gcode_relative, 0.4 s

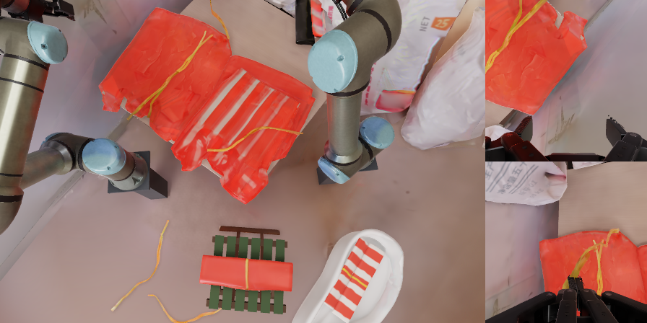R 543 102 843, 29 28 -92, -58 -71 -40, 3. L 373 511 830, 47 0 -88, -1 100 -1, 87. Camera -316 18 1514, 28 -2 -96, -9 -100 -1

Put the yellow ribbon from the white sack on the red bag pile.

T1 G91 G1 X-46.6 Y53.2 Z-64.5 A-3.3 B3.2 C0.5 S0.5
